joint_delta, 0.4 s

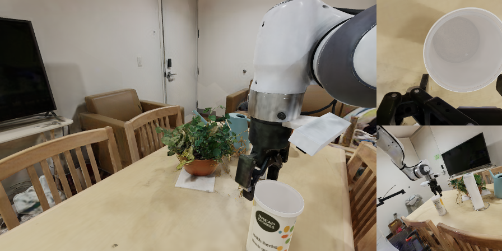R joints -10 19 28 -126 -15 142 28, 521 178 168, -2 -1 -100, 0 100 -1, 87. Camera 359 493 443, 75 -55 -36, -60 -80 -1

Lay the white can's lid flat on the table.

R506484494478504523501501
